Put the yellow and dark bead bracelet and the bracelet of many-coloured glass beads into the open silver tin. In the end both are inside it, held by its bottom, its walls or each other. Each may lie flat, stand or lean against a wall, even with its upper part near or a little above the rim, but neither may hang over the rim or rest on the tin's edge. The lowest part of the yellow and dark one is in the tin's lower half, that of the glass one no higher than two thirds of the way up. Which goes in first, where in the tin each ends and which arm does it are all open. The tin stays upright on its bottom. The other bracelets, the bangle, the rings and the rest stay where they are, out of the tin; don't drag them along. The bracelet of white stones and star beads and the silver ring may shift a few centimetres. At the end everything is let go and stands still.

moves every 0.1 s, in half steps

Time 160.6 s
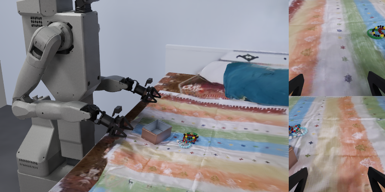C520 R481687630588536470467501406090e333676689 L522686746588536468466502406089e371675796

L514502474507508506460
L528510447513514512460
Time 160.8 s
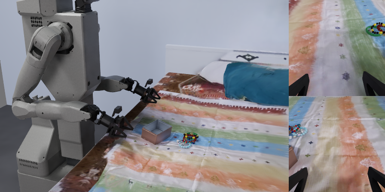C520 R481687630588536470467501406090e333676689 L521688743585540467463502407065e373676797

L541500432512518510460
L549496437514518508467
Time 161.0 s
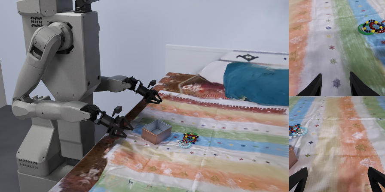C520 R481687630588536470467501406090e333676689 L525687735581544462456504410032e382679797

L544502441515516512483
L544504439515516512500
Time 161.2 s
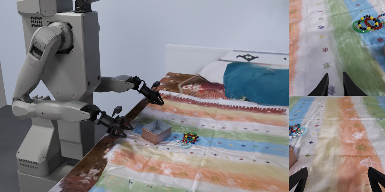C520 R481687630588536470467501406090e333676689 L528688729576551460451506413020e391681797

L546502439514518510500
L544502439515518512500
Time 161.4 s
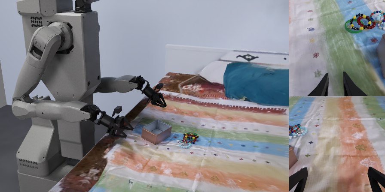C520 R481687630588536470467501406090e333676689 L531689722571556457444507418020e400683796

L546502445515516512500
L549502442514516510500
